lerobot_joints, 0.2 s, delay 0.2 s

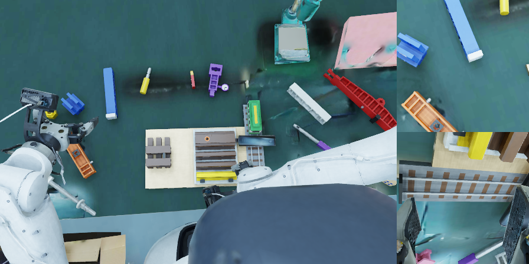R joints 2 -64 -35 -119 -39 5 68, 284 -86 89, 25 -1 -97, 95 22 24, 66. L joints 88 -76 -112 -118 57 -26 -65, 456 342 246, 79 -22 -58, -27 -96 0, 120. Camera 170 52 1050, 26 -2 -97, -7 -100 0
{"right_j1.pos": 2.2, "right_j2.pos": -64.0, "right_j3.pos": -35.2, "right_j4.pos": -118.5, "right_j5.pos": -38.7, "right_j6.pos": 5.3, "right_j7.pos": 67.7, "right_grip.pos": 55, "left_j1.pos": 87.8, "left_j2.pos": -76.2, "left_j3.pos": -112.0, "left_j4.pos": -117.9, "left_j5.pos": 57.5, "left_j6.pos": -26.0, "left_j7.pos": -64.5, "left_grip.pos": 100}

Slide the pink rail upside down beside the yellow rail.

{"right_j1.pos": 7.9, "right_j2.pos": -54.7, "right_j3.pos": -46.6, "right_j4.pos": -128.5, "right_j5.pos": -53.8, "right_j6.pos": 1.5, "right_j7.pos": 63.6, "right_grip.pos": 55, "left_j1.pos": 87.8, "left_j2.pos": -76.2, "left_j3.pos": -112.0, "left_j4.pos": -117.9, "left_j5.pos": 57.5, "left_j6.pos": -26.0, "left_j7.pos": -64.5, "left_grip.pos": 100}
